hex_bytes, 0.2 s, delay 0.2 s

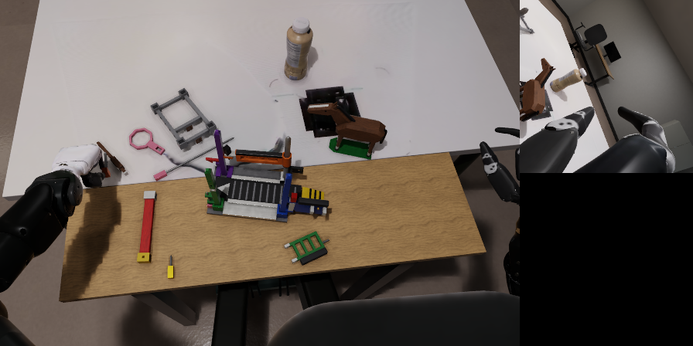R 379 554 341, -59 2 80, 35 -89 28, 25, tips -1 93 171, -1 139 178, -14 100 120, -32 100 120, -50 102 118. L -357 808 405, 15 98 10, -22 -7 97, 10, tips -1 105 161, -4 136 172, 7 102 116, 26 106 115, 44 111 111. Camera 872, 0 90 45, 100 0 0

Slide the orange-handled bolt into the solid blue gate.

800800800800800800B2A80080080080080080080080080080080080080080080073276D7F07D587D995FFF800800800800800800800800800800800800800800800
